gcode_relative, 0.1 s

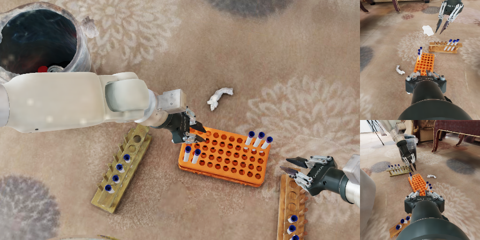R 451 -159 207, 28 65 -71, 92 -39 0, 24. L 479 50 155, 19 -54 -82, -96 -29 -4, 24. Camera 87 -15 1212, 36 12 -92, 31 -95 0

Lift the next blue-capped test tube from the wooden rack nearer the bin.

T1 G91 G1 X0.0 Y0.0 Z0.0 A0.0 B0.0 C0.0 S25.0
T2 G91 G1 X-7.5 Y14.4 Z0.5 A1.1 B0.4 C-1.1 S25.1
